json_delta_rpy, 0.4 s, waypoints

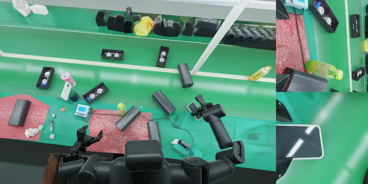R 452 -458 52, 21 13 -97, 55 -83 0, 76. L 253 327 202, 76 -23 -61, -26 -96 4, 108. Camera 79 12 1280, 39 2 -92, 5 -100 0

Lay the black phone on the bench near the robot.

{"right": {"position": {"x": -68.1, "y": -145.2, "z": -7.2}, "rotation": {"roll": 0.0, "pitch": 0.4, "yaw": -22.6}, "grip": 0.50}}
